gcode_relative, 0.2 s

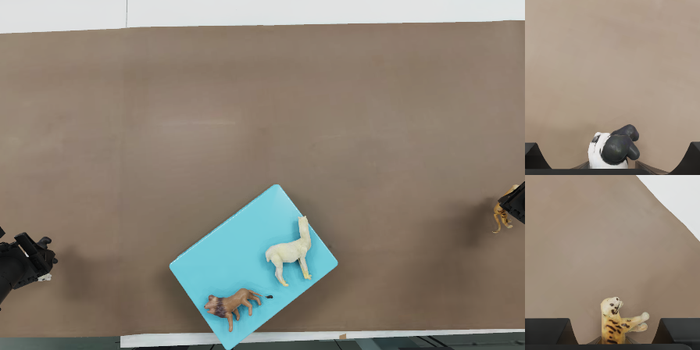R 441 -557 64, 38 -31 -87, -62 -79 0, 23. L 337 532 69, 47 18 -86, 36 -93 1, 46. Camera 409 8 865, 14 1 -99, -2 -100 -1

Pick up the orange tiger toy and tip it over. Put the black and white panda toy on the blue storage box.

T1 G91 G1 X1.2 Y-0.3 Z2.4 A-0.1 B-0.3 C0.0 S0.0
T2 G91 G1 X0.4 Y0.1 Z0.3 A0.3 B-0.1 C0.1 S2.3
